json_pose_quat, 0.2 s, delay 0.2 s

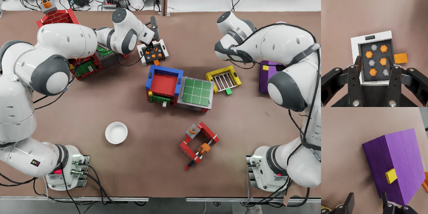R 523 -469 126, -19 -65 -74, -39 -64 66, 48. L 634 76 131, 27 -37 -89, -96 -19 -21, 48. Camera -68 31 1063, 32 0 -95, 1 -100 0
{"right": {"position": [0.523, -0.469, 0.126], "rotation": [0.362, 0.905, -0.222, -0.017], "gripper": 0.048}, "left": {"position": [0.634, 0.076, 0.131], "rotation": [0.053, 0.736, -0.636, 0.227], "gripper": 0.048}}

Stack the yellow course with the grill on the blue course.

{"right": {"position": [0.518, -0.373, 0.100], "rotation": [0.125, 0.868, -0.480, -0.006]}, "left": {"position": [0.688, 0.098, 0.093], "rotation": [0.066, 0.790, -0.594, 0.139]}}
